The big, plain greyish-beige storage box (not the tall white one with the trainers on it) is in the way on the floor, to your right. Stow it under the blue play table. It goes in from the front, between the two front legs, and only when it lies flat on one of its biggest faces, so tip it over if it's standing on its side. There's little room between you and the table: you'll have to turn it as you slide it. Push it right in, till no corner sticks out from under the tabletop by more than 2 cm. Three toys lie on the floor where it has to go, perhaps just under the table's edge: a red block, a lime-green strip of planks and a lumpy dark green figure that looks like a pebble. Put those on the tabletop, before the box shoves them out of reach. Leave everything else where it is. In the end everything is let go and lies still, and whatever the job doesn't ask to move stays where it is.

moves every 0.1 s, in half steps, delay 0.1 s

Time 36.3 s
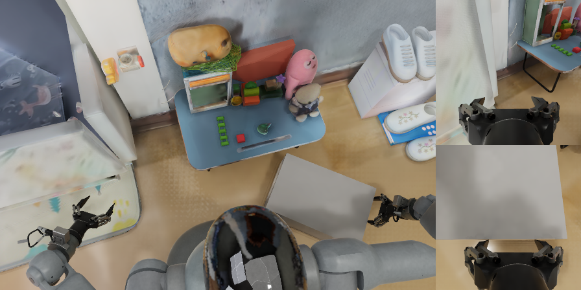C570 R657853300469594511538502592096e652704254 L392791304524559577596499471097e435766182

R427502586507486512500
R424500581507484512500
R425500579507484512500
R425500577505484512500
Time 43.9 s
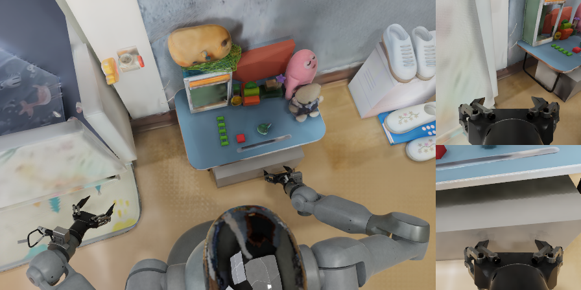C570 R560857351476574563597511524097e637746263 L392791304524559577596499471097e435766182

R483488578517496490500
R484488568515496492500
R489492549510498494500e479524507
R492492537507500496500e485520502
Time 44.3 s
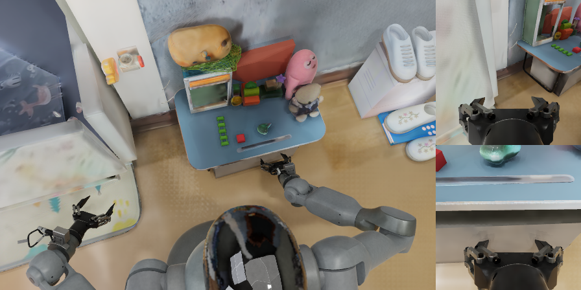C570 R557856365479568570596502527097e632751267 L392791304524559577596499471097e435766182

R498492522
R500492515
R504492499
R508492486
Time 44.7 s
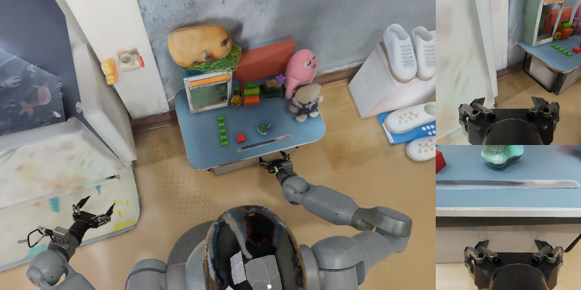C570 R557856367480568571596500527097e630753268 L392791304524559577596499471097e435766182

R507494489
R504498495
hold
hold
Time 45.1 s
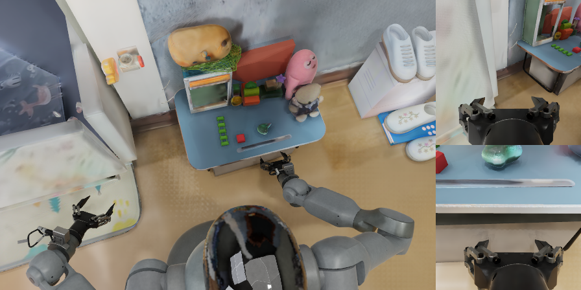C570 R558855365480567572596500527097e632752266 L392791304524559577596499471097e435766182

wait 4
R506494479
R512488458
R519474429
R525458409
R522438411
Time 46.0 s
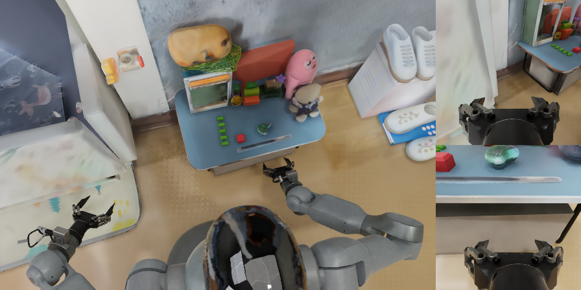C570 R560852358481566572597500526097e636748263 L392791304524559577596499471097e435766182

R520422420
R512426447e536436468
R509442465e525450476
R505466491
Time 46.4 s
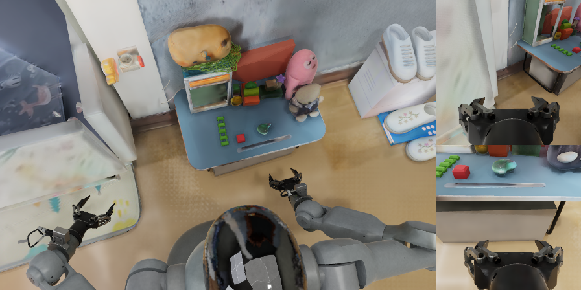C570 R564837341480567572596500527097e645734255 L392791304524559577596499471097e435766182

R502488501
hold
hold
hold
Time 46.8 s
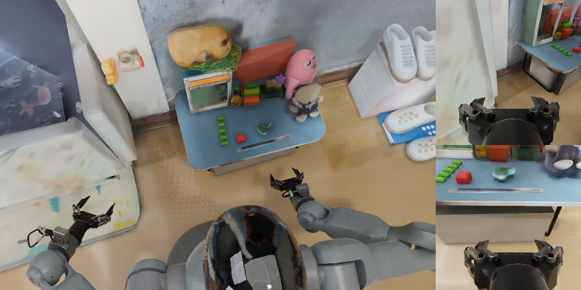C570 R565834340480567572596500527097e646732254 L392791304524559577596499471097e435766182

hold
hold
hold
hold
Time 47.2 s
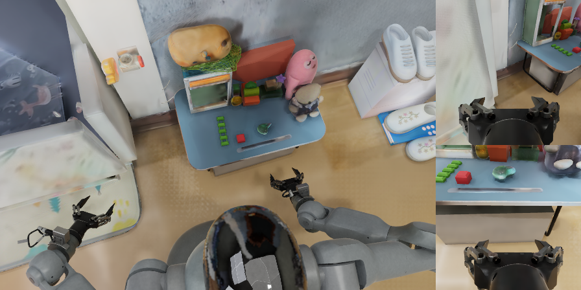C570 R565835340480567572596500527097e646732254 L392791304524559577596499471097e435766182

hold
hold
hold
hold
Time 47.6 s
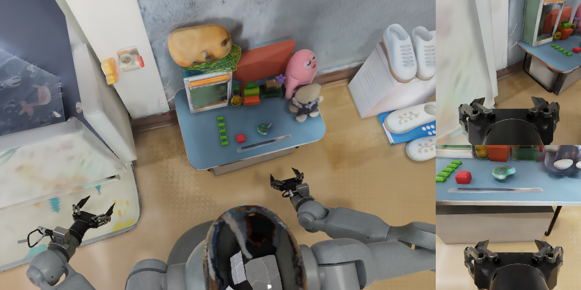C570 R565835340480567572596500527097e646732254 L392791304524559577596499471097e435766182

hold
hold
hold
hold
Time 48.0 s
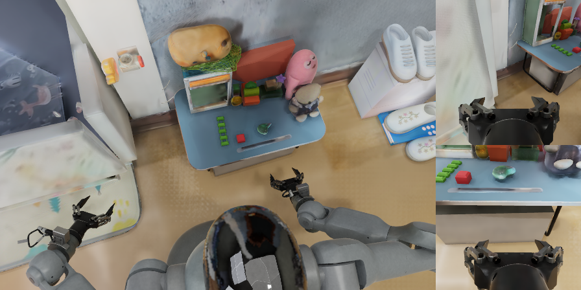C570 R565835340480567572596500527097e646732254 L392791304524559577596499471097e435766182

done
